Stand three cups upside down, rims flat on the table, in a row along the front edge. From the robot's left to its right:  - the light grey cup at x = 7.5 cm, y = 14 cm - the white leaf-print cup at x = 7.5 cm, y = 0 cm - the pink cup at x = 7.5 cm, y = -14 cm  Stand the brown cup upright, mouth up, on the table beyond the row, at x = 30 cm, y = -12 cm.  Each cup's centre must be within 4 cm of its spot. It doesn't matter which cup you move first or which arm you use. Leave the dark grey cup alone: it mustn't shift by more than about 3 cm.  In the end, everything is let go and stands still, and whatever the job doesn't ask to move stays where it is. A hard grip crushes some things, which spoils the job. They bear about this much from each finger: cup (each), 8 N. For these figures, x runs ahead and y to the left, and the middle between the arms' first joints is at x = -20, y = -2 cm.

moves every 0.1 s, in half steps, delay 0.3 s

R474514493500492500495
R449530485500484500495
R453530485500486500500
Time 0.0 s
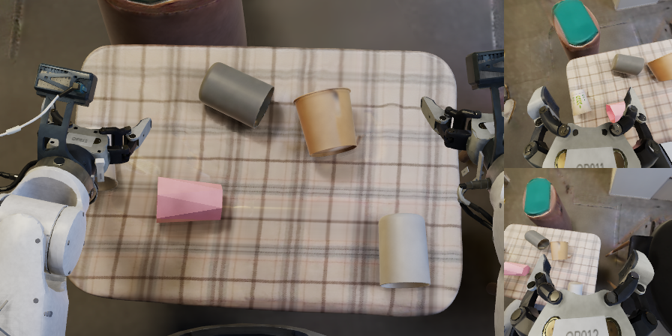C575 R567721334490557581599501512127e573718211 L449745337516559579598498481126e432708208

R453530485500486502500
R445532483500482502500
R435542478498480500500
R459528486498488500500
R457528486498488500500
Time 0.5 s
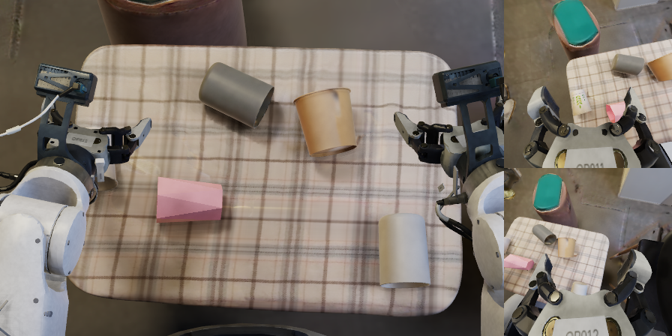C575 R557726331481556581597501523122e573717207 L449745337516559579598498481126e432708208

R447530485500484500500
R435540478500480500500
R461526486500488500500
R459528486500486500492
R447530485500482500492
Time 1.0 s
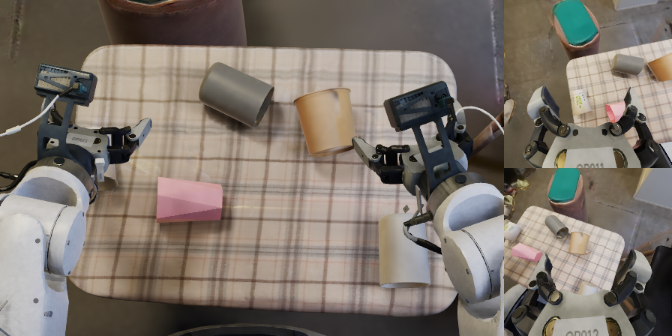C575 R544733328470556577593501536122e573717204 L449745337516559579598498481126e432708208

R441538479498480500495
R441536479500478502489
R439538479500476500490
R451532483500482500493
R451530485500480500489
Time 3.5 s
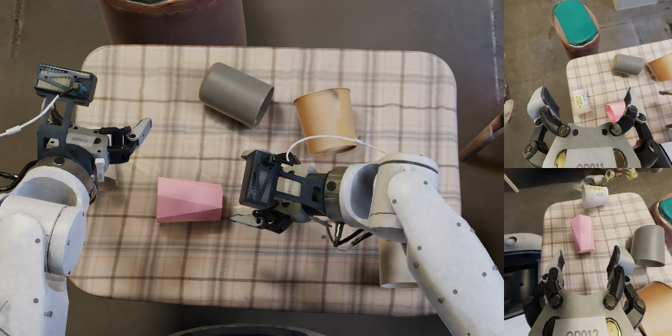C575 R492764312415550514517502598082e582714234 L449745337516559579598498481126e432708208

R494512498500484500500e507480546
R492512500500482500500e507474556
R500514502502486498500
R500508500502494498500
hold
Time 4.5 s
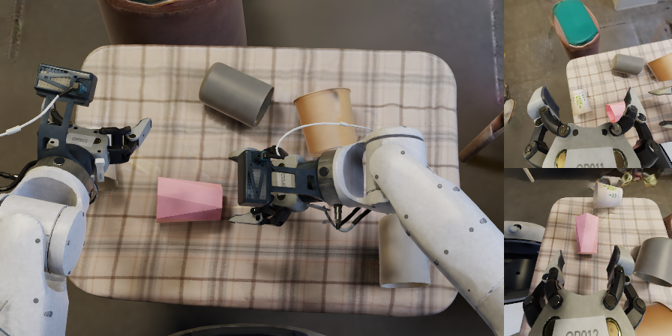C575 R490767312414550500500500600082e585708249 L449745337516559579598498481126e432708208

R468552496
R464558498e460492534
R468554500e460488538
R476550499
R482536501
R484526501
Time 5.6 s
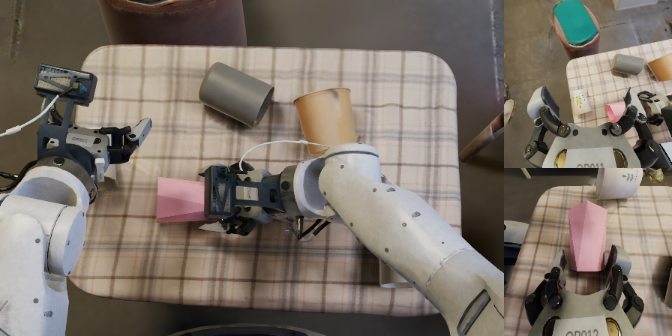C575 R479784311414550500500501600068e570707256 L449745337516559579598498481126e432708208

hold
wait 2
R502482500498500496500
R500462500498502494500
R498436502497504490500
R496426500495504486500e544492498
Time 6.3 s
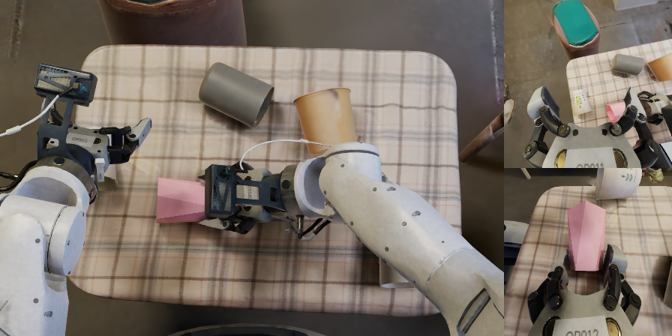C575 R479784311414551500500501600062e571707256 L449745337516559579598498481126e432708208

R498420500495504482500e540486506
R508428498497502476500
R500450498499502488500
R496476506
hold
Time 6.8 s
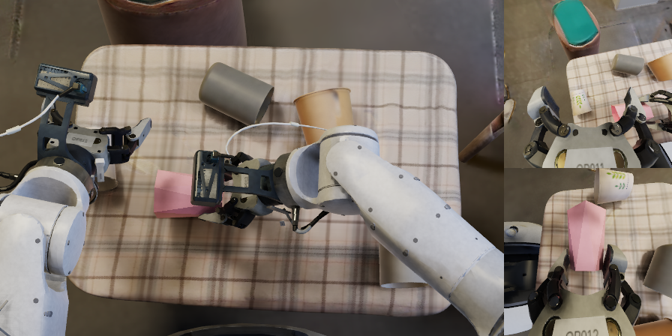C575 R481770310423564499505507600062e579706255 L449745337516559579598498481126e432708208

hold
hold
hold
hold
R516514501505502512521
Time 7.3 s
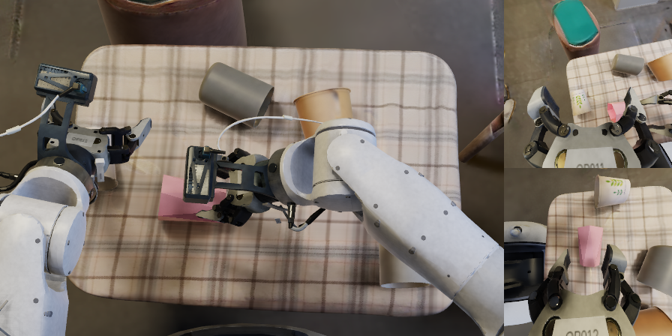C575 R480766310425566500505506600060e581706254 L449745337516559579598498481126e432708208

R532528500507504524521
R540554494505506524514
R526558495505506522500
R512540493503504512500
R496534494
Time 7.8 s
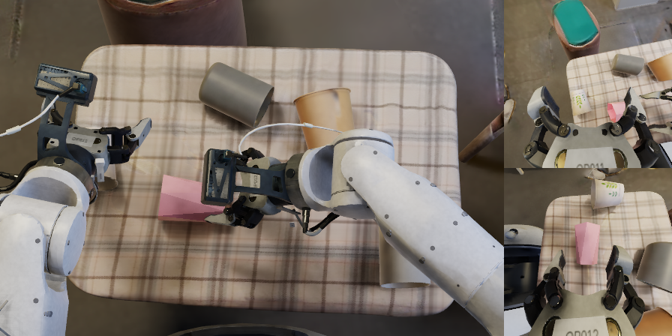C575 R484769311418557505507502600079e583707252 L449745337516559579598498481126e432708208

R480526497e479498517
R480528497e477496519
R484524497
R486518499
R490508499
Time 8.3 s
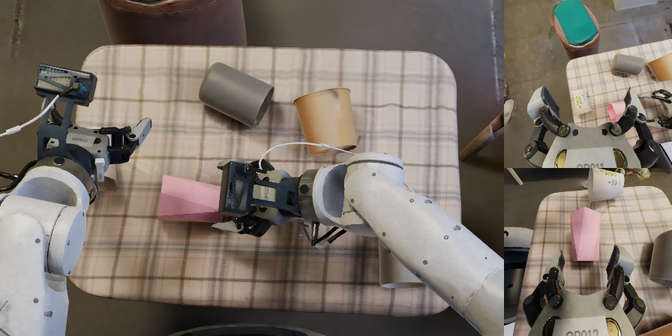C575 R485778311414551508510501599081e582708251 L449745337516559579598498481126e432708208

R492508498
R490508499
R488510499
R488510499
R490512499
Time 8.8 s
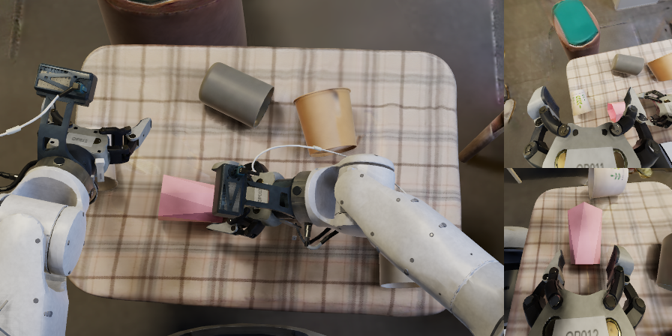C575 R482782311414551508510501599081e578708253 L449745337516559579598498481126e432708208

R492506498500498502479
R496502498500498502479
R498500498500498500486
R496500496
R496500496
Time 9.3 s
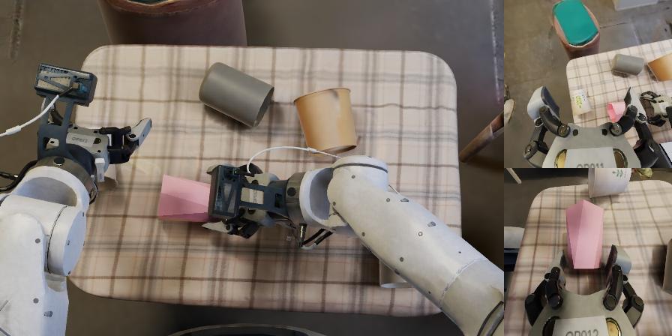C575 R481784312414550508510501600068e575708254 L449745337516559579598498481126e432708208

R496500494
R498500496
hold
hold
hold
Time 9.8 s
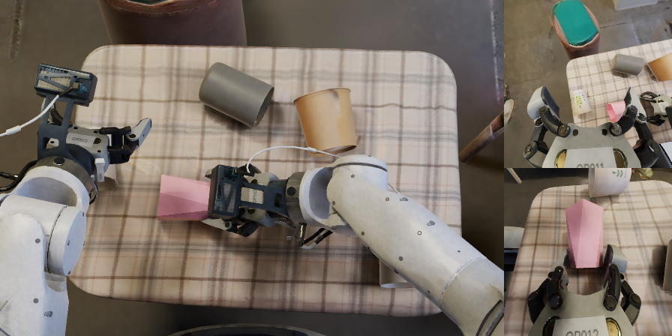C575 R481784311414550508509501600062e576708254 L449745337516559579598498481126e432708208

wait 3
R500482500500502498500
R500464500498502494500
R500444504495506490500
R500434506493508486500
R500430504491508482500
R502430506491508480500
R500452508497506490500
R499478510
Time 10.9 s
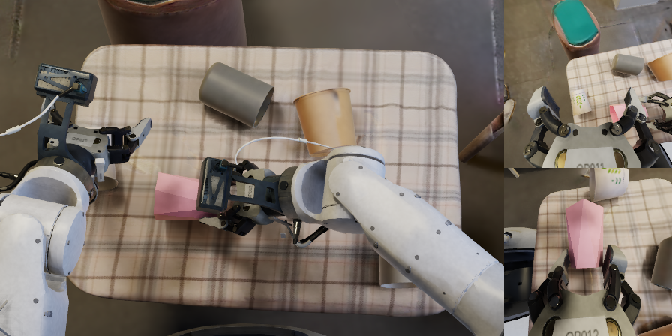C575 R481774310420560507512505599062e581708251 L449745337516559579598498481126e432708208

R504500506
R504500504
R504500504
R504500506
R502500504
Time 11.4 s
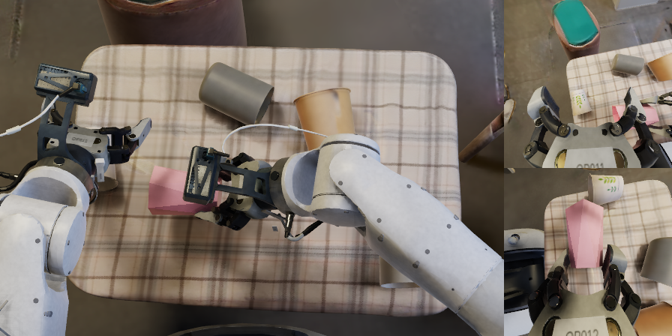C575 R480767310425565507515507599062e582707252 L449745337516559579598498481126e432708208

hold
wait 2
R520498493493504490500
R539496484489506481500
R553490477489508475500
R558488471486510471500
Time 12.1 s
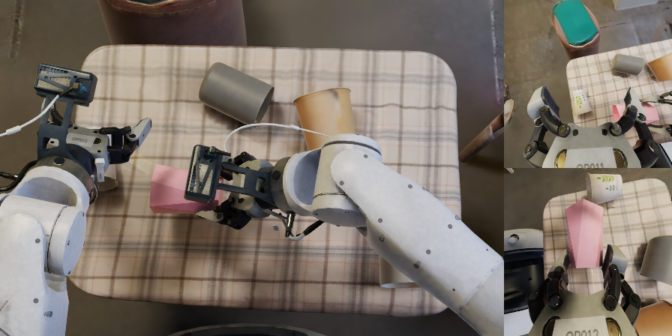C575 R482767311426567508517508598062e583707251 L449745337516559579598498481126e432708208

R560486469484510469500 L494510492494498500500
R560486471486510471500 L487520487486496501500
R561486473486510471500 L483526483482494503500
R560488471486508469500 L481528481480494503500
R555488475486508469500 L481530481478494501491
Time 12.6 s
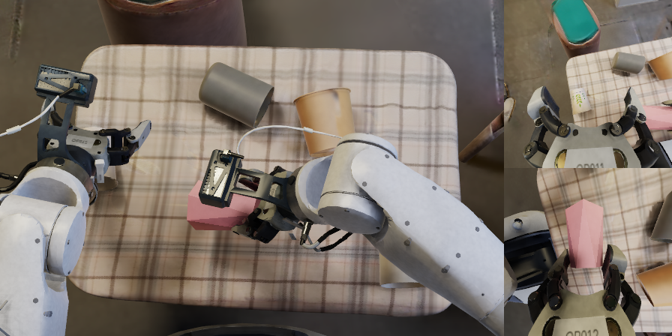C575 R497766304446584503529515595062e589705250 L448747335516562577598498482126e432708209

R553490475484510469500 L481528481478494501491
R549490475484510469500 L481526483478494503483
R545490475486508469500e513460549 L483526485478494503488
R539492478486508471500e522428577 L485524487478494501478
R549494485486508465500 L485522487478494501484
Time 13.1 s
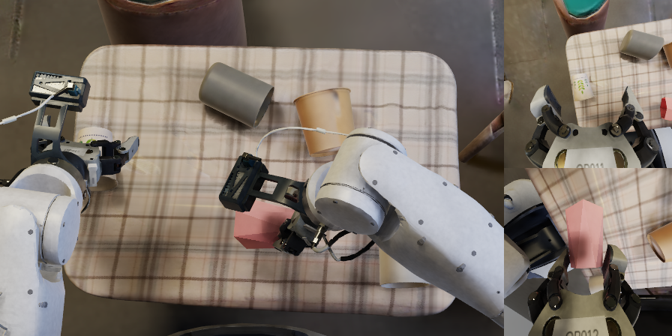C575 R513764297473596494543518589062e591702253 L444754330511576564599497487117e433708211

R549496489486508465500 L485520487478492503490
R545496489488508465500 L487520489478492503500
R542496492488508465500e472416572 L491520490478494501500
R540494492486508465500e460418566 L492518492478494501500
R540496498488508465500 L494518496478494503500
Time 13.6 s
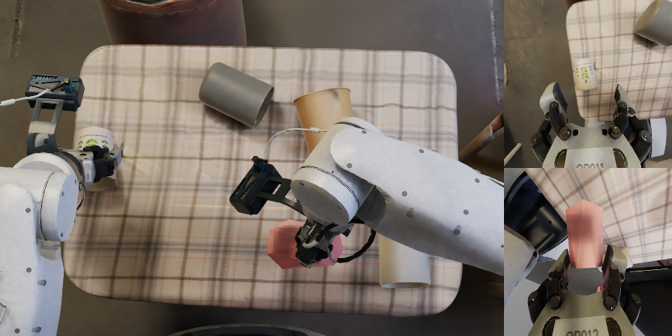C575 R523762290498598480556517581062e592687269 L440760325505588548600497493093e433709217

R534498498490506468500 L496516500480494503500
R522498499493504478500e460458530 L502512502488496501500
R520500501493506478500e451460527 L502512502488498501500
R520504501491506474500 L502514500484496501500e490496535
R516506503493504476500 L502512504486496501500e488494535
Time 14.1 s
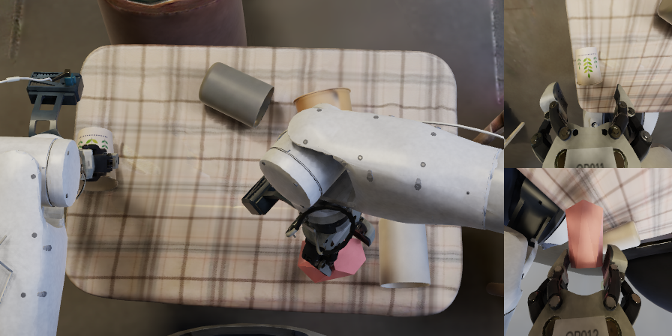C575 R530761287521592467566511574062e582672282 L438765323502595531600499499093e434709226

R510508501491506478500 L498510502486498503500
R508510502491506476500 L500512500484498503500
R510514505493506476500 L500512502484496503500
R510510507497502484500 L502506502492498500500
R508504508500500494500e472486504
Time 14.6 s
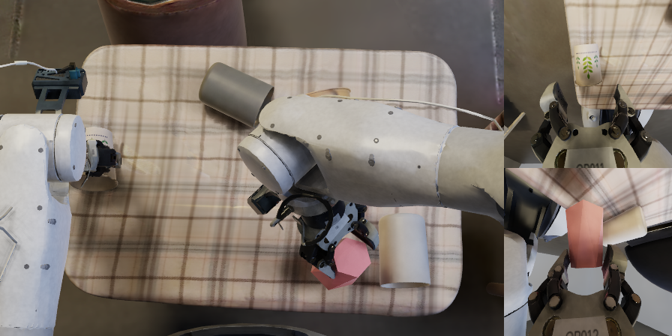C575 R532762285535583457572505569062e570666287 L438768323500598518600500502093e433708233

R504500504e486486503 Le490498503
R506498506 Le490498503
R504500504
hold
hold
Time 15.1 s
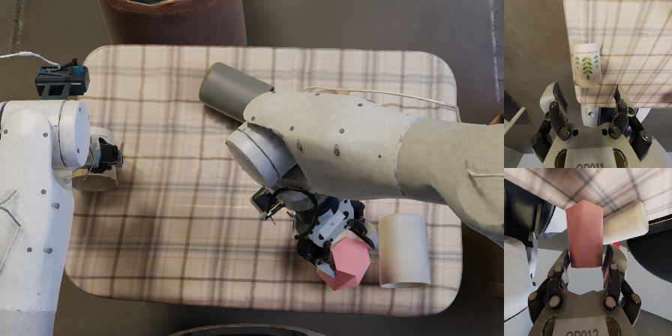C575 R533763286540579454574501567062e560663288 L438769323499599513600500503093e432707237

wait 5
R500512500 L498528504
R500526498500498500500 L496556508498498502500
R500538496 L498572502
R500542496e465516492 L502572504
R500536498e464508494 L502558502
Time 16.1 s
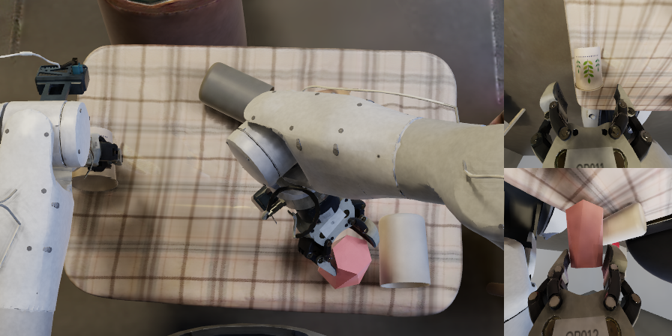C575 R534764287541579454574501568062e559663287 L438772324499599514600501503093e432707237

R506526504 L502542500
R506518504 L502520500500500500476
R502514500 L500508498500500500476
R502510500502500498529e482498499 L500502498500502500484e490498501
R502506502502498498529e482492499 Le488498503
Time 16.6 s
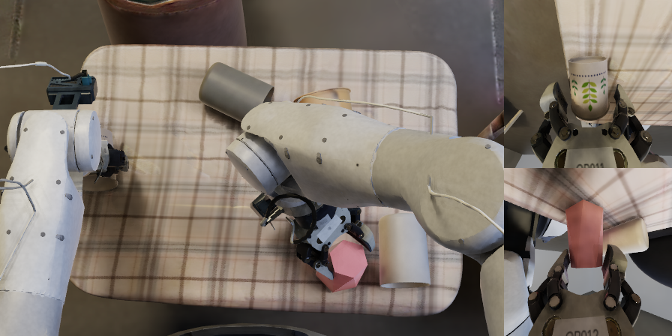C575 R533772286541579454573501568062e553667286 L438785325498599513600501504089e434706241

R495484514502498498519 L500484498
R483468523 L500464498
R475444527 L500442502
R470430530 L498432502
R483420517 L500430502
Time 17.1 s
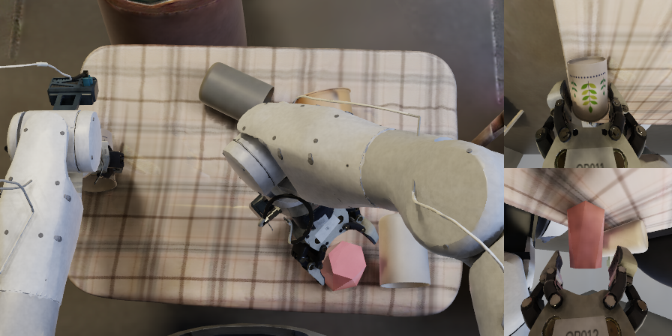C575 R533772287542579455573500568089e550665286 L438784325498599513600501503071e432706241

R496418502 L502434498
R504448498e508444508 L502462498e480496499
R500482500e496472502 L500488500e482496503
R504500502
hold
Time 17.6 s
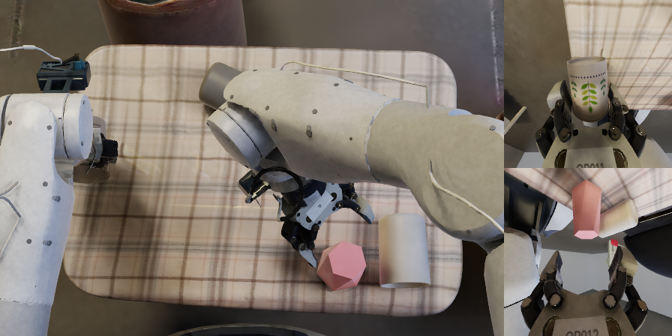C575 R529755291542579455573501568089e551654288 L439768325498599513600501504071e430706239

hold
hold
hold
hold
hold
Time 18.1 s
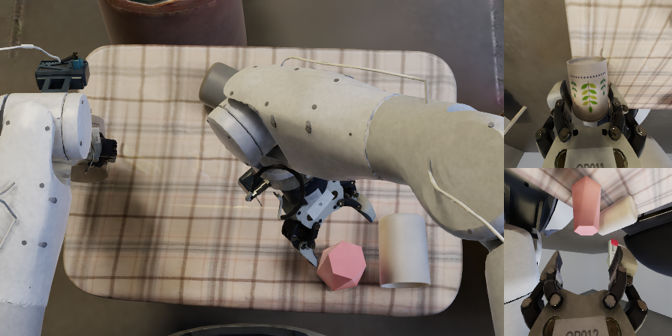C575 R529753291542579455573500568089e551651288 L438768324498599513600501503071e429706239

L513502489500502498500
L527506476
L538510466
L542512462498504500500
L540510462e493504476
L538510464e489502477
L530510468500504502500
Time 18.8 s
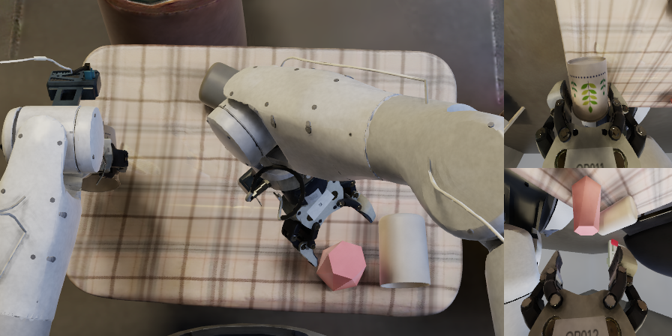C575 R529753291542579455573500568089e551651288 L443769320499599513600501502071e429707235

L530510470
L529508472500504498500
L529506472
L525506475e489500489
L523506479498502500500e486498495
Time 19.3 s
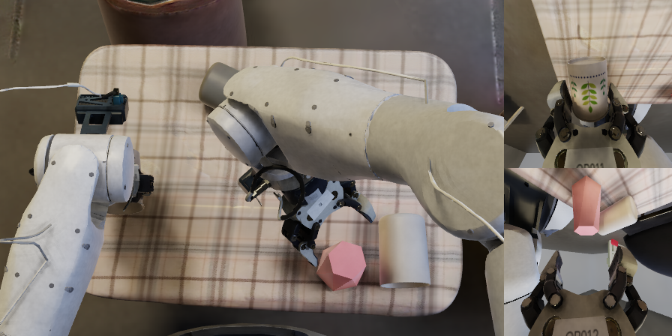C575 R529753291542579455573500568089e551651288 L452771312499599513600501500071e429708230

L511506487
L511506489
L509508489500502500500
L509508489
L506512494e484496503
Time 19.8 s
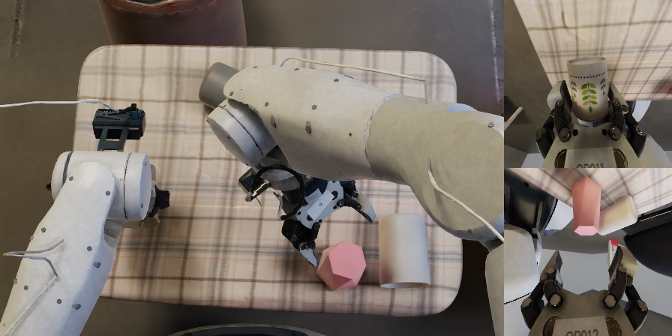C575 R529753291542579455573500568089e551651288 L457772308500599513600501498071e428708228

L504514498500502500500e480496507
L496516498
L500510498
L500504498
hold
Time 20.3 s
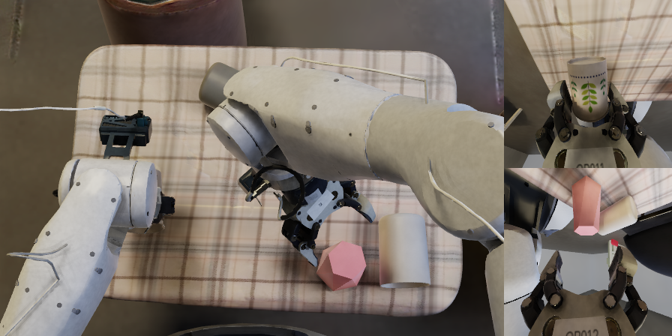C575 R529753291542579455573500568090e551651288 L458775307500599513600500497071e426707227

hold
R510500499 L498516500
R520500499 L498530500
R528500500 L500540498
R532500500 L500542498
R530500500e504476502 L500536496e494498508
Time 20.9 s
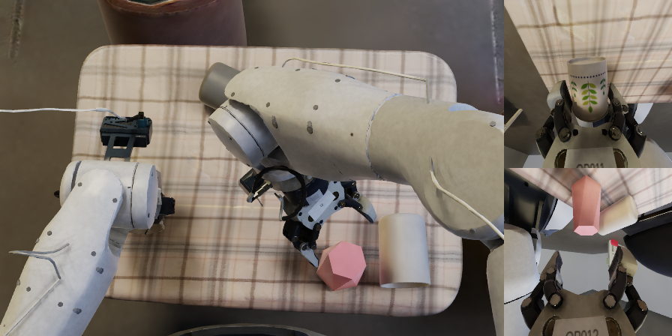C575 R530754290542579455573500568090e551651288 L458777307500599513600501497071e426707228

R530498500e498474500 L500528496e492498508
R530498504 L496518500
R528498500 L500514500
R524500499 L502506500500502500522
R522500501 L502502498500502500522
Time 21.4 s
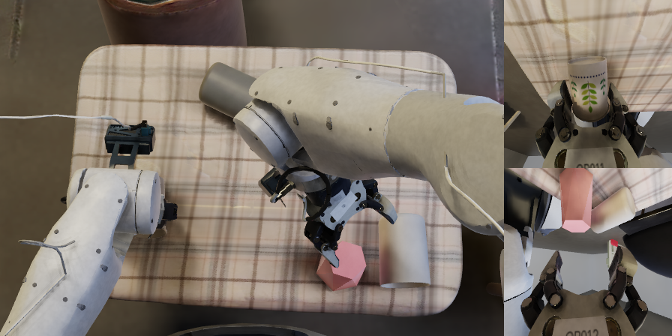C575 R537754290542579455573501568090e554647289 L458785306500599513600500497071e426707229

R514500501e490484499 L500492502492500500515
R506500502e482484497 L500482506484500501500
R504498504 L501480518478500501495e496488566
L503486520476500501495e496482574
L495492518486500503500
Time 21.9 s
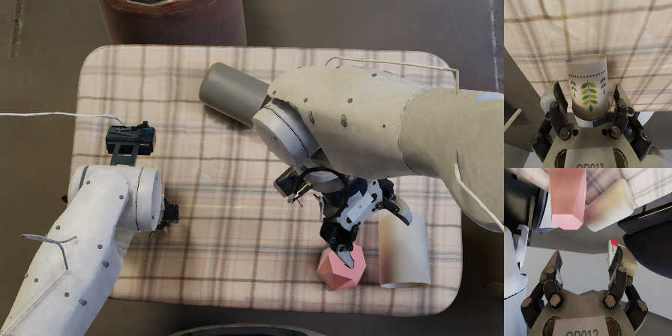C575 R541754290541579454573501568090e555644289 L458785306499600509600501497092e427707231

L497494514488500501500
L498496508482500501500
Re486492497 L501492514482502501500
Re486490497 L497492514482502503500
R504498502 L489494515482502505500
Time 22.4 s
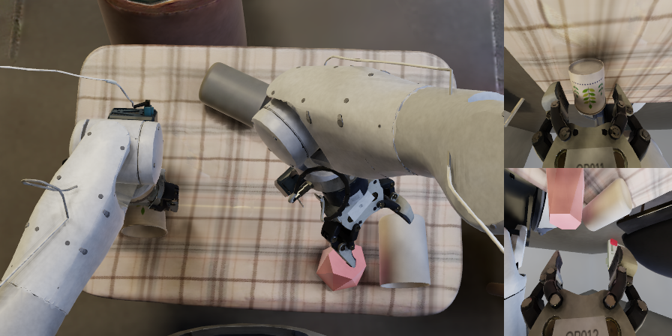C575 R542754290542579455573500568090e554643289 L458782309499600492600500497088e427704245

L489494515484500505500
L491496511492500504500
L492500504
hold
hold
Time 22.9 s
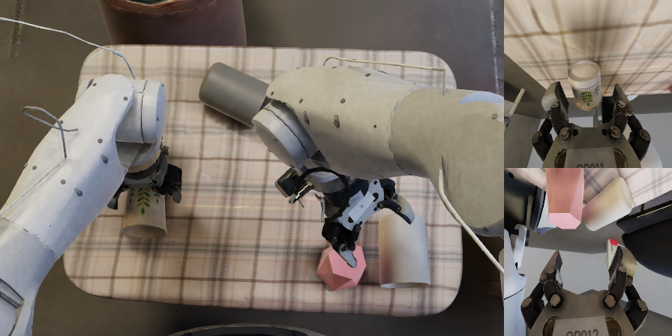C575 R542753290542579455573500568090e552643289 L459780312499597477600500496088e425696260

hold
hold
L496516494498496500500
L493532486498492500500
L497534484498494500500
L501530488e498496504
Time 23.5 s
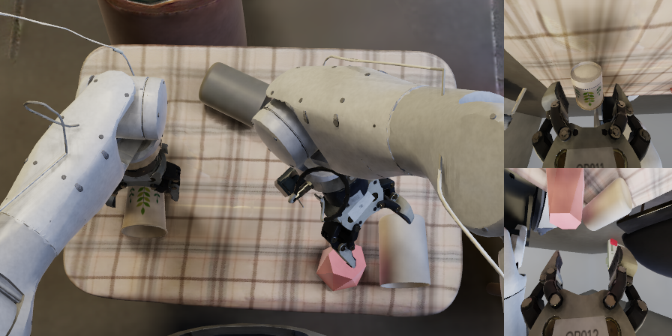C575 R542753290542579455573500568090e552642289 L458781312498597477600501497088e425695261

L504516496500500498476e494494506
L492504500500502502476
L496500502500500500484
hold
hold
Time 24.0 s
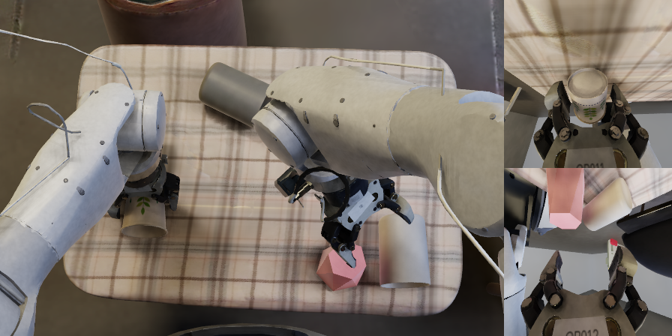C575 R542753290542579455573500568090e552642289 L458787309499597476600501500074e425695261

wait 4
L500484500504502498500
L500466502506504496500
L502454502512508491500
L506452502517510487500
L504452498519512485500e427480476
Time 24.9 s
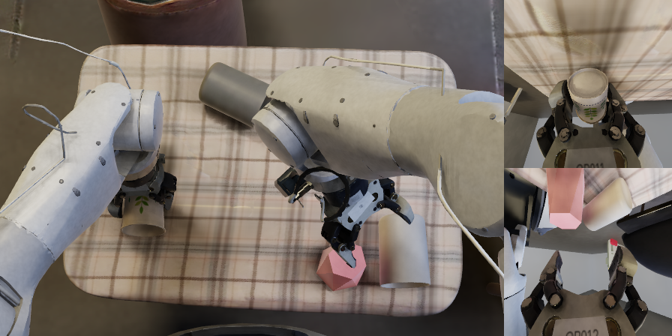C575 R542753290542579455573500568090e552642289 L457785310500597477600500499066e423695260

L504452498519514483500e425472478
L498454498521518485500
L506454496521518483500
L504472494511510489500
L502490496e486490497
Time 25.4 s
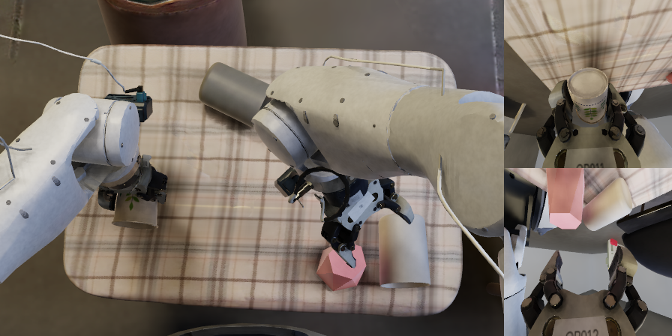C575 R542753290542579455573500568090e552642289 L457774311510599492599489488066e408692254

L504498498e494494504
hold
hold
hold
hold
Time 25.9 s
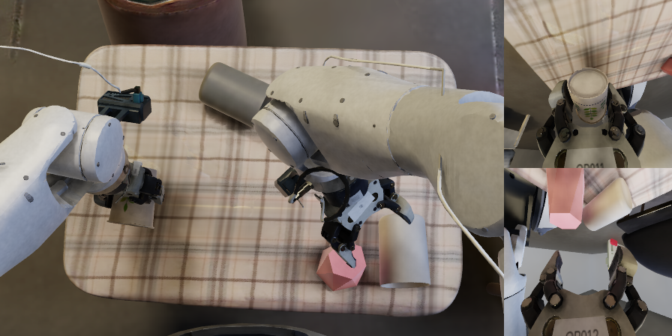C575 R542753290542579455573500568090e552642289 L458770311516599498597484482066e402690250

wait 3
L516498493510506493500
L531498486517512487500
L543498474521516483500
L547498473525518479500
R509506512500508502500 L548498471527520478500
R515510521500514502500 L546498471527520478500
R526514529500520500500 L550496469525520479500
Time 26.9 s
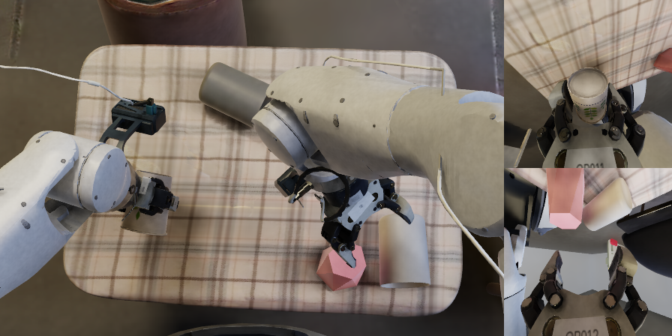C575 R542753290542579455573500568090e552643289 L465769308526596510593478471066e399691244

R526516529500520500500 L548498469525518479500
R528518531502522500500e512520501 L548498469525520479500
R528516529502522500500e510520501 L548500467525520479500
R530516530504522498500 L548500469525518479500
R526514527502524500500 L548502467525518479500
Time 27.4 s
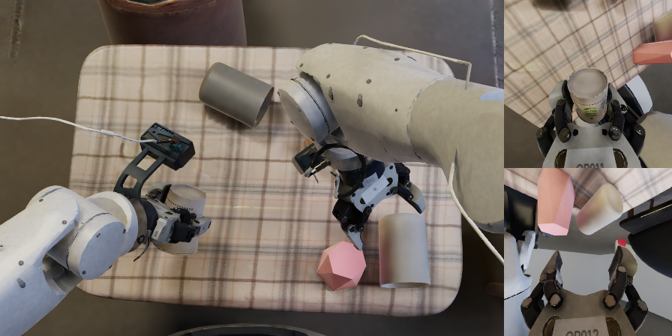C575 R546756296534580450582501558090e556647289 L478767303548584527581471448066e395691234

R523514525502524500500 L544502469525520481500
R523514523502522500500 L542504470523520481500
R521512521502522500500 L540502472525518479500
R519512521502524500500 L539504474525518479500
R517512517502524500500 L535506474523520481500
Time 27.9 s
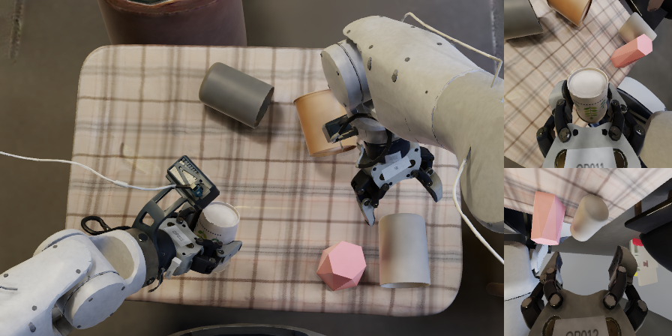C575 R551760302524581446591501541090e560652289 L491766297568565535564472428066e395691228

R515514513500522500500 L533504478523520481500
R508508508500514500500e498514498 L517506489513510489500
R502512504502514500500 L514506491513510489500
R506514504502514498500 L520500491519514485500
R506514502500514500500 L515506489513510489500
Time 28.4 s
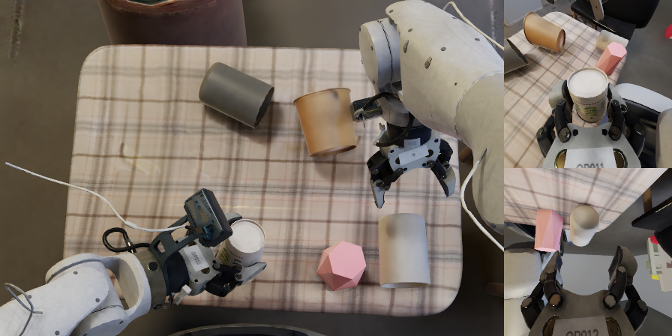C575 R555762306513581443597501523090e564658289 L500765292584543535546480414066e398694227

R504514500500514500500 L512508491515510487500
R500514500500516500500 L512506493517512485500
R500512500502516500500 L508512494515512489500
R500512498502514500500 L504512498515512489500
R500512498500514500500 L502516498515512487500
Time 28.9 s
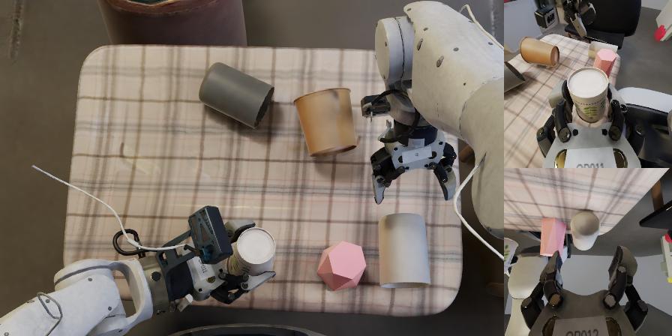C575 R555765307506582443599501512090e565661288 L505765290591526531535489407066e402697230

R498512498500516500500 L498520500515512489500
R500508498500510500500 L498516500510508493500
L498510504
L500504502
hold
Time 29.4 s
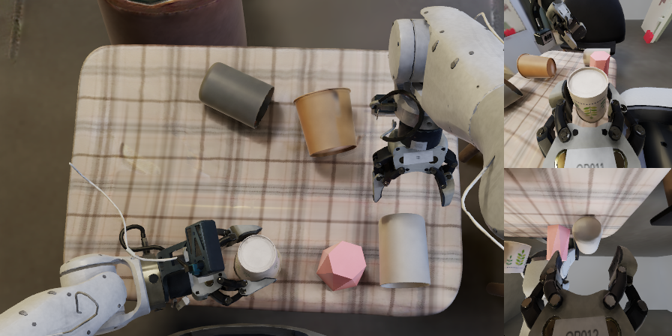C575 R555768307499583444600501500090e567663287 L506767289596512524524500403066e409700235

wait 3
R501516488 L498514500
R503532474 L498528500
R502546460 L498538500
R500550456500502500500 L498540502
R500546460 L498536502
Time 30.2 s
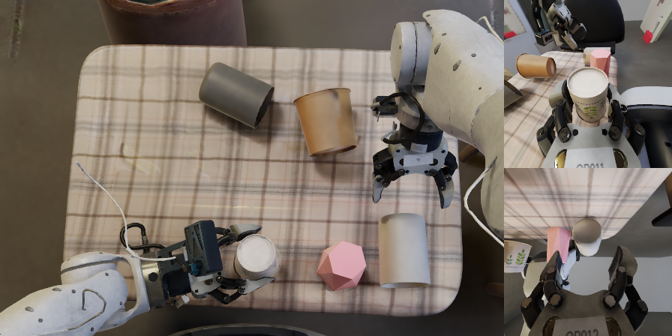C575 R555770306499583444600501499090e568664287 L506769290597510523523500403066e412701237

R500538466 L498530500
R499530478 L498520500
R497522482 L498514500
R498512492500500500482 L498506502498500502521
R498504496500500500482 L500502500498500502521
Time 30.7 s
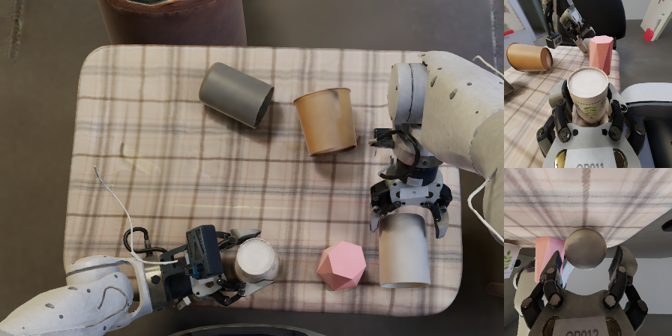C575 R556781297498583444600501498090e569668286 L506777290597511523524500403066e419703240

R500500500500500500488 L490490499500500500515
L480484497
R498480500 L470478494
R498460500 L469472492
R500440502 L467458490
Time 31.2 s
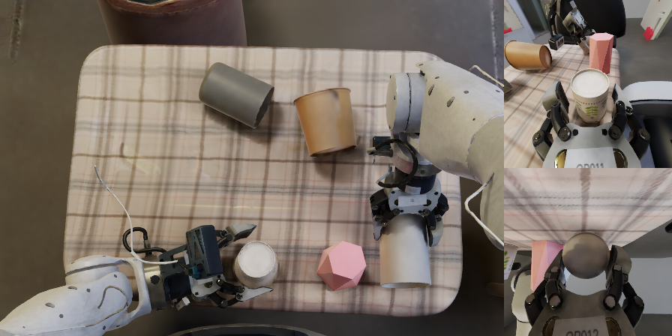C575 R555784296498583444600501498074e569668286 L504777290597512523523500403086e418703239

R500432502 L465446492
R496428502 L480428493
R494430502502498502500e532436502 L494418496
R494456502e524464499 L504442498e471484478
R494484502 L502478498e493498484
